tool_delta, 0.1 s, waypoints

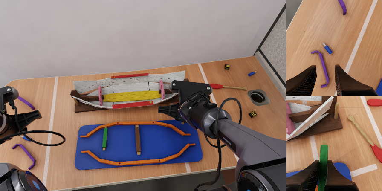R 134 583 329, 8 87 49, 99 -1 -14, 11. L -361 524 231, -24 94 25, 84 7 54, 28. Camera 646, 0 83 56, 100 0 0

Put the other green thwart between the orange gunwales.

R435465482502500497489 L499500501500500501501
